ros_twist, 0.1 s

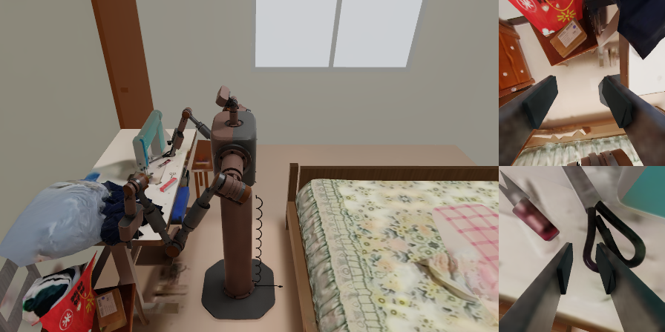R 453 -471 787, 39 13 -91, 31 -95 0, 26. L 431 419 865, 15 -2 -99, -17 -99 0, 51. Camera -89 1465 1930, 1 -84 -54, -100 -1 0

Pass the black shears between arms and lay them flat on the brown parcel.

right_twist: {linear: {x: 0.003, y: -0.002, z: -0.008}, angular: {x: 0.00, y: 0.00, z: 0.00}}
right_gripper: {position: 0.026}
left_twist: {linear: {x: 0.000, y: 0.000, z: 0.000}, angular: {x: 0.00, y: 0.00, z: 0.00}}
left_gripper: {position: 0.050}
